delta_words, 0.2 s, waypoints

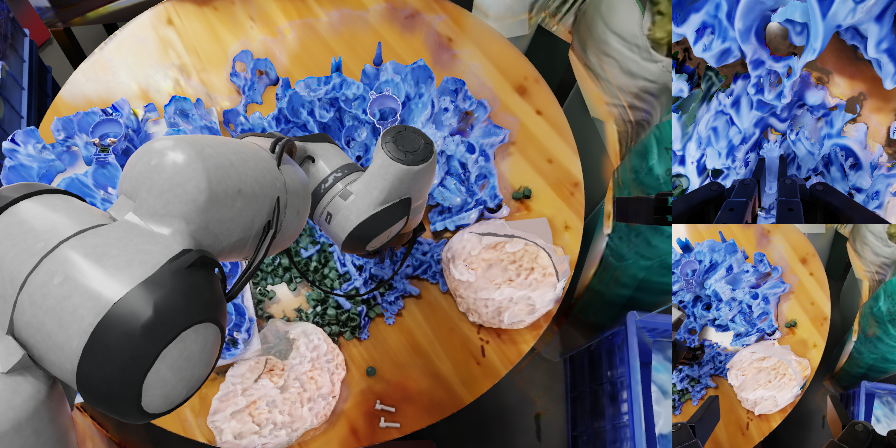R 366 555 295, -3 88 48, 100 2 4, 88. L 91 924 394, 0 100 0, 93 0 36, 13. Camera 965, 0 90 44, 100 0 0

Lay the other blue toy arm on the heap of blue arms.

L right 0 open 13
